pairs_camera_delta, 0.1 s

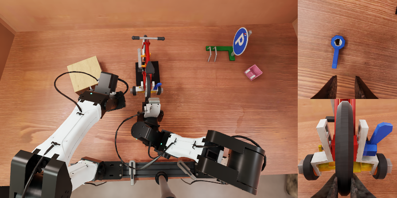R -3 3 710, -9 -83 55, 99 -2 13, 15. L -139 13 744, 9 2 100, 97 -23 -8, 22. Camera 786, -2 -32 -95

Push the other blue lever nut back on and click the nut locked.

R: position x=+0 y=+0 z=+0 rotation rx=+0.0 ry=+0.1 rz=+0.0 grip=-7 | L: position x=-12 y=+9 z=+7 rotation rx=+3.0 ry=-4.9 rz=+10.6 grip=+1
